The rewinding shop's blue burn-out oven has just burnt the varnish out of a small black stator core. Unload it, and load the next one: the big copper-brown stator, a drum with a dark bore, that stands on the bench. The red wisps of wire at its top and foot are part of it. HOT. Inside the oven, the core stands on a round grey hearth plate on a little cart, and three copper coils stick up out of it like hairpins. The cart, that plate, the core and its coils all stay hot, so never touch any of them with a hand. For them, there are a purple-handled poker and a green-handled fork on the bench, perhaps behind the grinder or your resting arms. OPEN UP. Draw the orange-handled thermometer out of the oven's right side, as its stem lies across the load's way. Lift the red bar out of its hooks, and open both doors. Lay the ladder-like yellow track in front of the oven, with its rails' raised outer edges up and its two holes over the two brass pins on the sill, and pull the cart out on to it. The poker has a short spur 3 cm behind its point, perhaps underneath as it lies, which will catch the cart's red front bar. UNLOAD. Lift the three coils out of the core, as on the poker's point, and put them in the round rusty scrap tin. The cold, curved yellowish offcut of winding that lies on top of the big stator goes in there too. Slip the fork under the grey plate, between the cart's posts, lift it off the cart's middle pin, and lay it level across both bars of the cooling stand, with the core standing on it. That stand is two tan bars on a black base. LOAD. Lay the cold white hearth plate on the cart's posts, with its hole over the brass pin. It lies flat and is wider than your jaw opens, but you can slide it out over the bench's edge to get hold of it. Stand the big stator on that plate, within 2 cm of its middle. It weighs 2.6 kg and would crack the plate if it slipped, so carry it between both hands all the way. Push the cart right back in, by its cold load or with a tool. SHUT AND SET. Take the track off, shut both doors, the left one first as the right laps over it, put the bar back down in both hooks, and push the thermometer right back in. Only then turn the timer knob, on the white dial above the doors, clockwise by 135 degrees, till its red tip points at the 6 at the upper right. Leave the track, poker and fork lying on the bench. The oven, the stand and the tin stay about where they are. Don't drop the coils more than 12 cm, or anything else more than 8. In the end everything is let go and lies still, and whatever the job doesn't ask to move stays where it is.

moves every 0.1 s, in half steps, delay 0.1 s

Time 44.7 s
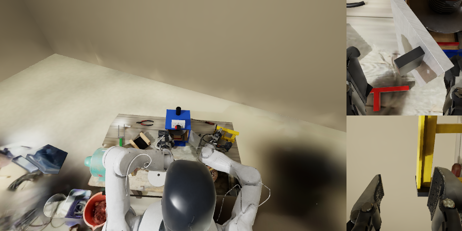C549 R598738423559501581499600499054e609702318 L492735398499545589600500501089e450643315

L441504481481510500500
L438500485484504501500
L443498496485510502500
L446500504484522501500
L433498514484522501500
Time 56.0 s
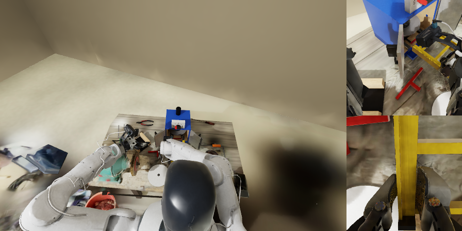C549 R500760376501596528600500498021e554663315 L462701382570523568569501428099e398647271

R501510513
R501510513
R503508512
R502506511
R502502506
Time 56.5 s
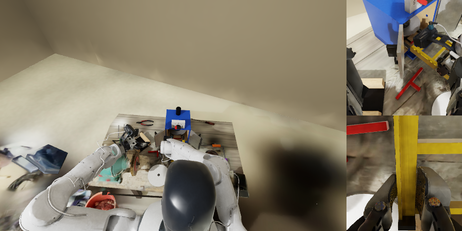C549 R500763378501596528600500498021e553665317 L462701382570523568569501428099e398647271

R502500503
R502498503
R502498503
R502498503
R502498503
R502498503
R502498503
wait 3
R500506507
R499512513
R498512508
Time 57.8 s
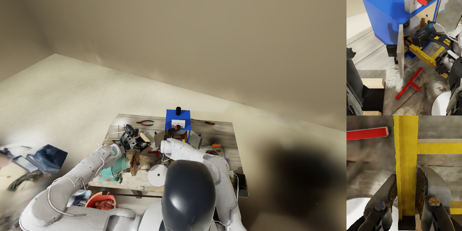C549 R500763380501596529600500497021e553666317 L462701382570523568569501428099e398647271

R498514501
R498516501
R498516501e507516512
R498516501e509516511
R497516499
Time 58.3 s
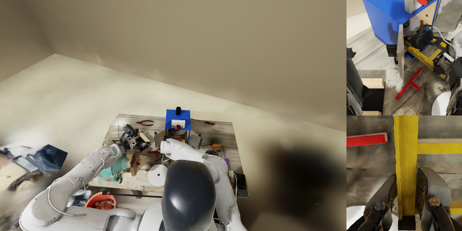C549 R500767381502596528600499498021e552669318 L462701382570523568569501428099e398647271

R500514500
R500510500
hold
hold
hold
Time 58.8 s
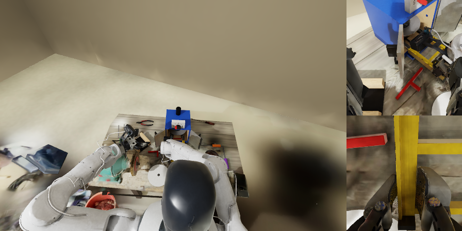C549 R500769381501596528600499498021e553671319 L462701382570523568569501428099e398647271

R500500500498502501520
R500500500500502500520
R500500500500500500517
R500502496
R500504496
R500504496
